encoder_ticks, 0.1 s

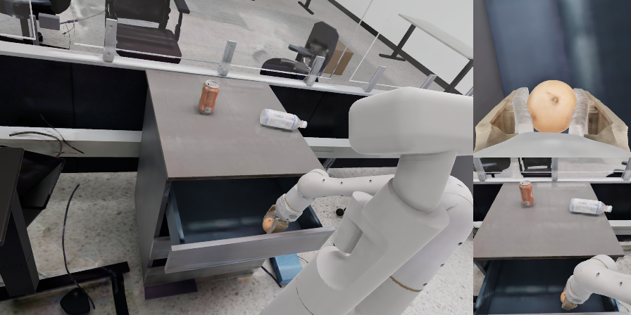R joints -24 12 57 120 -1 44 -48, 336 -75 -192, 4 26 -97, 99 -17 0, 50. Camera -208 510 700, 65 -41 -64, -29 -91 29
1777,2189,2692,3415,2035,2547,1498,50

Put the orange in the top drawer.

1780,2194,2692,3419,2028,2540,1502,7
